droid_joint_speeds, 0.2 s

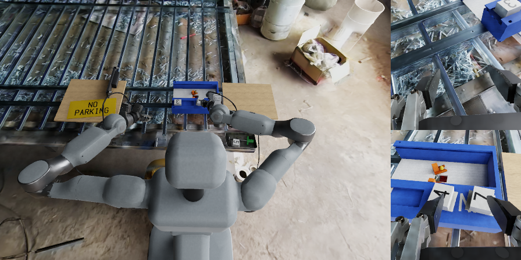R joints 31 46 -70 111 122 -11 61, 618 -82 198, 76 9 -64, 13 -99 1, 62. L joints -32 -5 74 -118 -95 31 -13, 527 281 166, 66 -27 -70, -37 -93 1, 65. Camera -197 8 1206, 51 -1 -86, 2 -100 3

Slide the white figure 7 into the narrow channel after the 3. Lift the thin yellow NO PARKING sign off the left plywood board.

[-0.02, 0.13, 0.04, 0.02, 0.15, 0.33, 0.55, 0.37, -0.02, 0.02, -0.02, 0.29, -0.01, 0.07, 0.12, 0.31]
